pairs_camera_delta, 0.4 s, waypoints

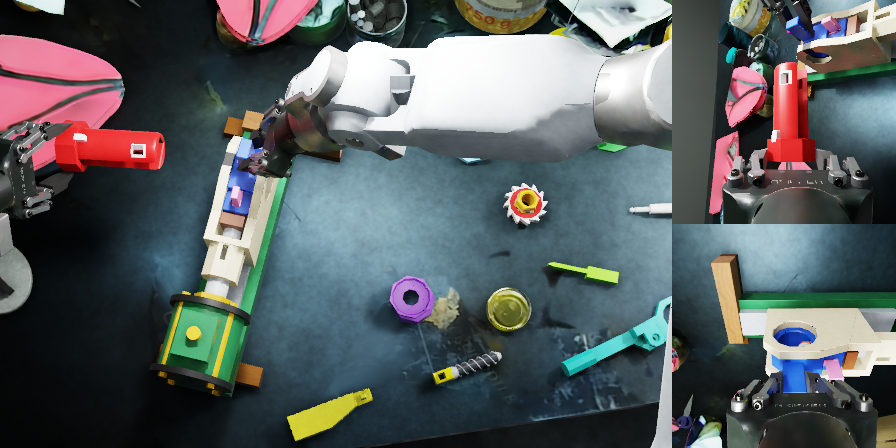R -111 -82 1195, -49 16 86, -23 92 -31, 26. L -317 -90 1147, 39 -39 83, -2 90 43, 56. Camera 1278, 0 -31 -95

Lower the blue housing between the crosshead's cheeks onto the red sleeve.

R: position x=+0 y=+0 z=+1 rotation rx=+0.1 ry=+0.0 rz=-0.1 grip=-26 | L: position x=+52 y=-2 z=+81 rotation rx=+0.4 ry=-1.6 rz=+7.2 grip=-41
